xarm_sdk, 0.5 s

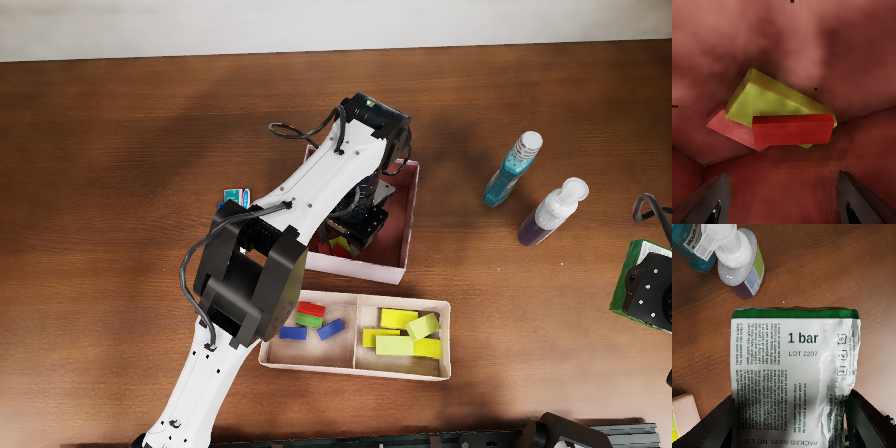R 184 -332 275, 42 -19 -89, -42 -91 0, 49. L 324 8 60, -30 17 -94, -60 -80 5, 52. Camera 65 22 794, 37 -1 -93, -4 -100 -1
right.set_servo_cartesian([184.0, -332.3, 274.5, -179.8, -27.6, -25.2])
right.set_gripper_position(434)
left.set_servo_cartesian([323.6, 8.5, 59.6, 177.1, 19.8, -37.9])
left.set_gripper_position(468)

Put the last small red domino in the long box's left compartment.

right.set_servo_cartesian([184.1, -332.3, 274.5, -179.8, -27.6, -25.1])
right.set_gripper_position(320)
left.set_servo_cartesian([320.5, 4.2, 38.5, 179.8, 20.1, -37.4])
left.set_gripper_position(470)
